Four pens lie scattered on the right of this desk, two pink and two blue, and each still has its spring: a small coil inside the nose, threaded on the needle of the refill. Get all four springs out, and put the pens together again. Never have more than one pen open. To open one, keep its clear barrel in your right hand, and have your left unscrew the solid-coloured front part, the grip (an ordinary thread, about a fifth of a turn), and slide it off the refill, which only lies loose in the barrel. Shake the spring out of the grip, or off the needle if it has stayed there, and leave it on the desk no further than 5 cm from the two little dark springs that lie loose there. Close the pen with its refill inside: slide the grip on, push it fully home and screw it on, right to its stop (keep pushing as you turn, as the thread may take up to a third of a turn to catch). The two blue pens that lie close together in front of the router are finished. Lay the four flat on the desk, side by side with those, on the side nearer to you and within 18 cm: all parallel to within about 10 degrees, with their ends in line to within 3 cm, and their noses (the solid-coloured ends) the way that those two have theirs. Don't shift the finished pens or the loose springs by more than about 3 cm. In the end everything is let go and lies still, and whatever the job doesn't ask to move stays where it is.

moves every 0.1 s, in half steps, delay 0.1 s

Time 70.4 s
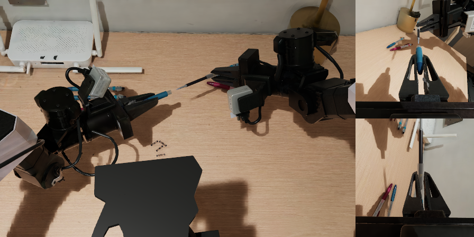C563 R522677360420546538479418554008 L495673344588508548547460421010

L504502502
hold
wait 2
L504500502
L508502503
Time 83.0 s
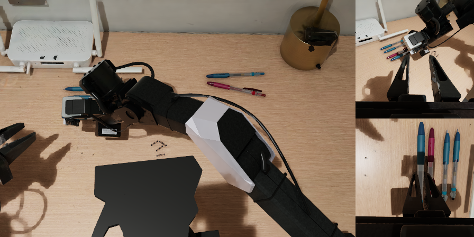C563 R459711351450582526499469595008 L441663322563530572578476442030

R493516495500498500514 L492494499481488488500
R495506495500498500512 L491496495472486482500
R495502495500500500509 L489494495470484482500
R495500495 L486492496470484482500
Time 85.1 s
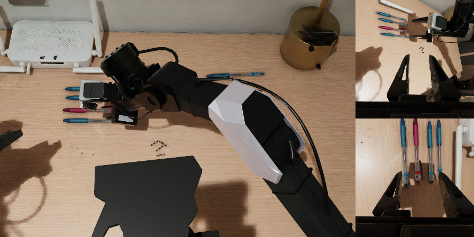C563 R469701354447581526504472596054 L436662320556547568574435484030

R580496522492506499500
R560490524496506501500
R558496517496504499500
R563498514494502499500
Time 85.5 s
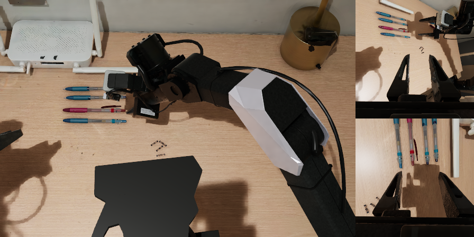C563 R480699357448582525507475597054 L436662320556547568574435484030

R578502520492506499500
R560500520494506499500
R558500517496504501500
R563502514494502501500
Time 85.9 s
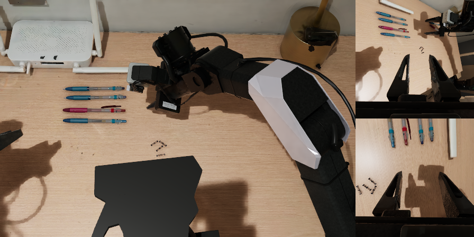C563 R491700360449583523509479597054 L436662320556547568574435484030

R582506522492506499500
R558502519494506499500
R557504515494506499500
R561504512492504501500
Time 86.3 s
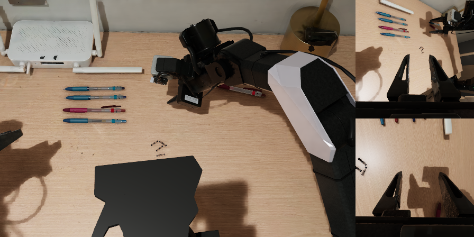C563 R503700363450584521512483598054 L436662320556547568574435484030

R564504516492506499500
R570506521490508499500
R568506517488508500500
R570506519488510500500
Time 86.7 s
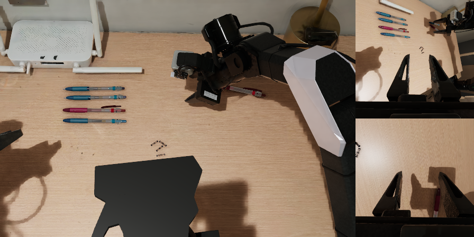C563 R515702366451585517517490598054 L436662320556547568574435484030

R566504522490510501500
R552502517490508501500
R549504514490508501500
R541504513492506501500
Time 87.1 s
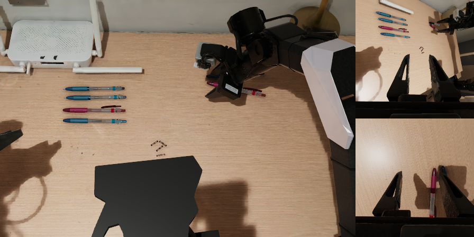C563 R526702369452587514523497597054 L436662320556547568574435484030

R539504513494506501500
R539504513
R541504513
R537504513
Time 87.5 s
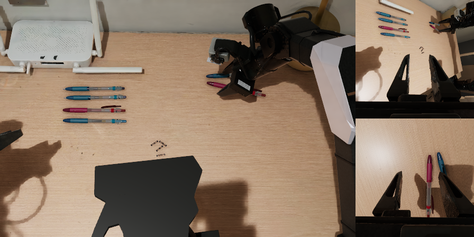C563 R532703371452587512525500597054 L436662320556547568574435484030

R531502510
R525502507
R521500507
R520500504
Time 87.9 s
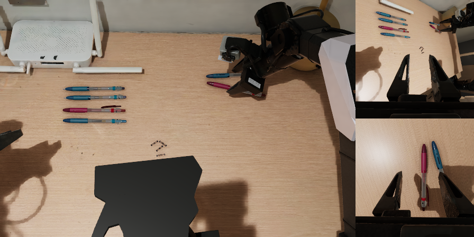C563 R537704372452587513525500597054 L436662320556547568574435484030

R518500504
R517502506
R515502506
R512500503
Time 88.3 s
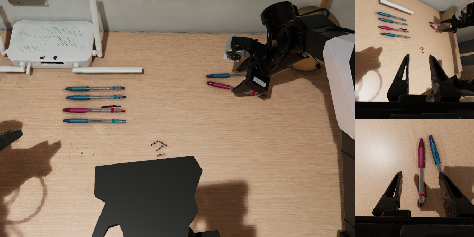C563 R540704373452587513525500597054 L436662320556547568574435484030

R506498501
hold
hold
hold
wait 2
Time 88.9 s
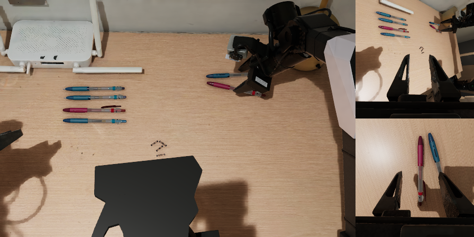C563 R540704373452587512525500597054 L436662320556547568574435484030

hold
hold
hold
hold
R502510500500498500470
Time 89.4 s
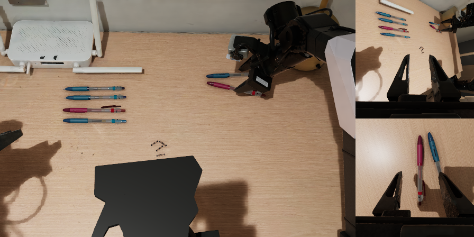C563 R540704373452587512525500597054 L436662320556547568574435484030

R502520502500498500470
R502526500498498500481
R502528498
R502524498
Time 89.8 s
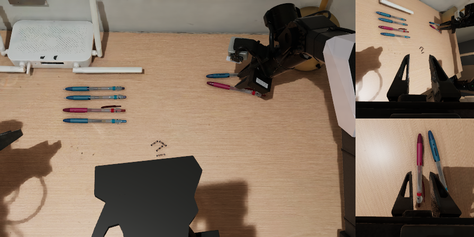C563 R541707373452587511523500597025 L436662320556547568574435484030

R502520500500498500500
R500522500
R500524498
R500522498
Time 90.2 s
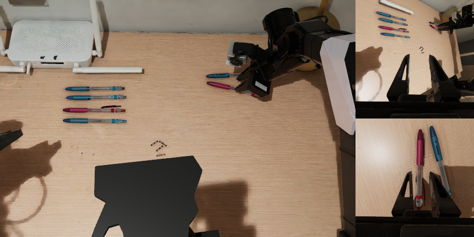C563 R541711374451587511523500597025 L436662320556547568574435484030

R500520498
R500518498
R500518498
R500518498
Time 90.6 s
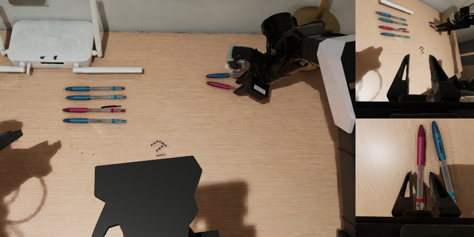C563 R541714374451587511523500597025 L436662320556547568574435484030

R500512498500500500476
R500508498500500500476
R500504498498500498488
R501504496498500498493
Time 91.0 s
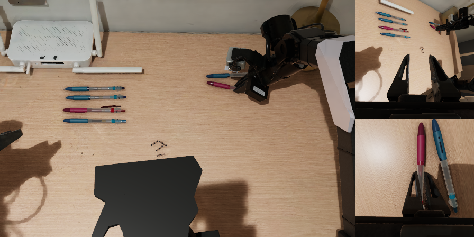C563 R541715374451586512523499597009 L436662320556547568574435484030

R501504496498500500492
R500504498500500500493
R500504498
R500504498
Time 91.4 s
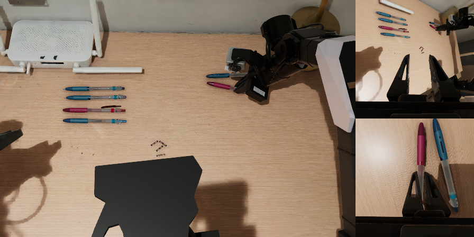C563 R541715374451586512523500597009 L436662320556547568574435484030

hold
hold
R498480498504496501493 L527504511502504496500
R498456498508494501493 L554510523505508493500
R491442493516490504492 L575518526505512493500
